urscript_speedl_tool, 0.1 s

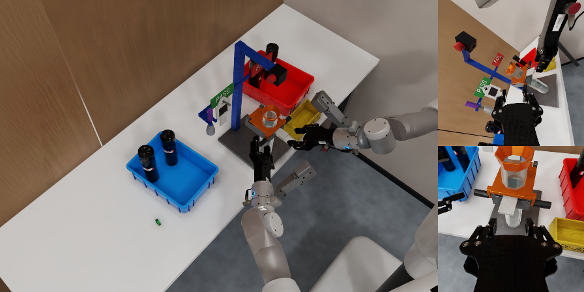R 227 1015 693, -69 60 41, 52 1 86, 44. L 124 986 647, 5 9 99, 61 79 -10, 48. Camera 1183, 0 84 55, 100 0 0

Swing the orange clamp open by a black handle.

speedl(in_tool([0.027, -0.014, 0.003, -0.08, 0.05, 0.03]), a=5) # right
rq_move(96) # right
speedl(in_tool([-0.027, 0.053, -0.003, -0.02, -0.09, 0.75]), a=5) # left
rq_move(86) # left
